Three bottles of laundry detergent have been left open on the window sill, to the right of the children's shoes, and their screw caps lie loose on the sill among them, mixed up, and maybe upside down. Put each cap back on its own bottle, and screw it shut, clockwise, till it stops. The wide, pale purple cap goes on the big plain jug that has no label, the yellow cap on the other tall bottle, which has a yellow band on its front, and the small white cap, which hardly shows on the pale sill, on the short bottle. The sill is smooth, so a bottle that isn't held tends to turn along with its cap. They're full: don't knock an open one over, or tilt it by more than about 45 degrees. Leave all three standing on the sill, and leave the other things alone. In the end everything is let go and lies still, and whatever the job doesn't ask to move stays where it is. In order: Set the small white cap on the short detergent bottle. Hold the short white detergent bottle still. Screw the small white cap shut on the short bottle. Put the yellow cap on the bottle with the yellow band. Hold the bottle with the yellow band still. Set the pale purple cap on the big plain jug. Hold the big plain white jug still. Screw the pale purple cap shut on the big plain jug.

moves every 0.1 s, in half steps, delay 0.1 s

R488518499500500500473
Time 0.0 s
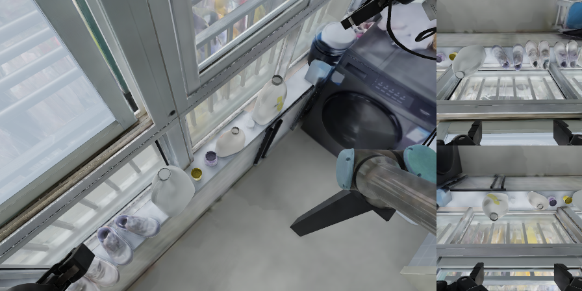C565 R582616394466587535427499432088 L432619251466588533428499431087

R478536497500500500473
R443578497495504504473
R416616498491508506490
R389648498481518513483
R369668499472526519500
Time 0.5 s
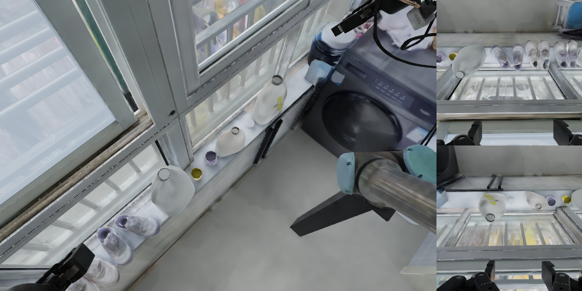C565 R577624394465587534426497433061 L432619251466588533428499431087

R359680496463534525500
R353686497457540531500
R351688493453544533500
R349690492449546535500
R350690490446548535500
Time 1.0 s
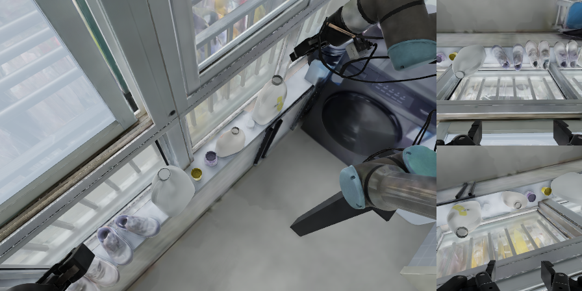C565 R556650394459588524417475449061 L432619251466588533428499431087

R350692488444550539500
R353692483441552539500
R356694480439554542500
R360694473436556543500
R364696468435558545500
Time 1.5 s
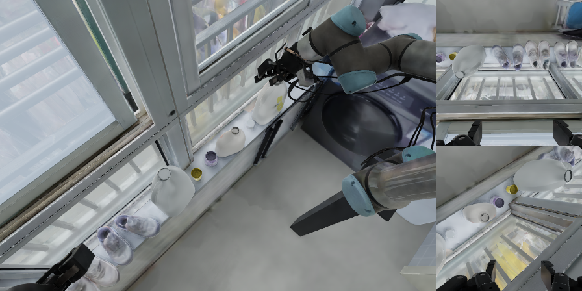C565 R534679393446583512416448483061 L432619251466588533428499431087

R370698463431560547500
R374700456430562548500
R383702447427562549500
R390704440427564549500
R400706430426564550500
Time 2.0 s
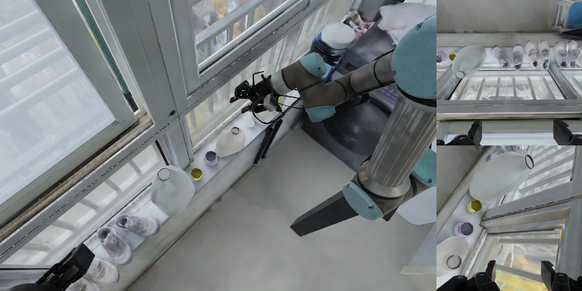C565 R514709389429571504433432530061 L432619251466588533428499431087

R409708424426564550500
R419710417426564550500
R428712408426564550500
R439712399427564552500
R447712394428564550500
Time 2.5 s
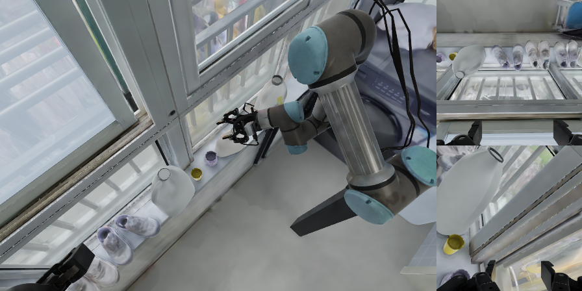C565 R500740379415552508469438572061 L432619251466588533428499431087

R458712390428562550500
R463710389431560549500
R469706388431560549500
R472702390434558549500
R474678404440552544500
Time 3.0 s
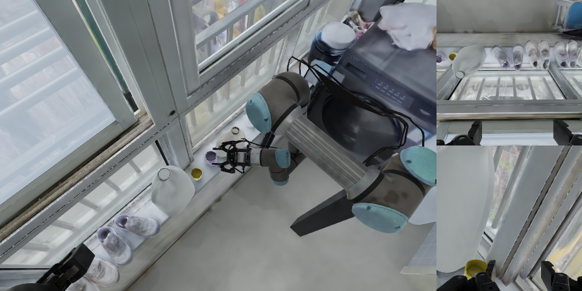C565 R492772364409536521509466594061 L432619251466588533428499431087

R477656418446548538500
R476620440458538532500
R473592459468528524500
R478560475479518517500
R486536485488510511500
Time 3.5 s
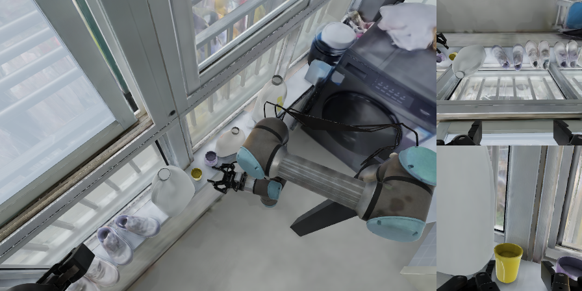C565 R488794353410526535535495594061 L432619251466588533428499431087

R491520491492506504500
R496510495
R498506499
R498502499
hold
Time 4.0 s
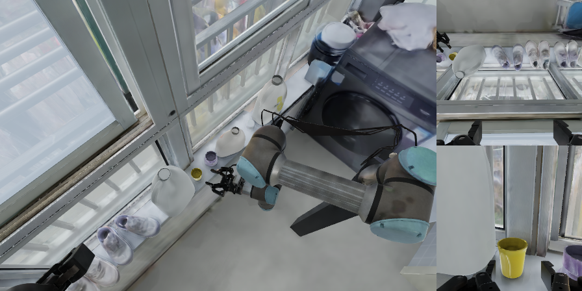C565 R486797352410525537538500592061 L432619251466588533428499431087

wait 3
R493502503502496501500
R487506505502494501500
R469514510502488501500
R454522514500482500500
R439528518500480500500
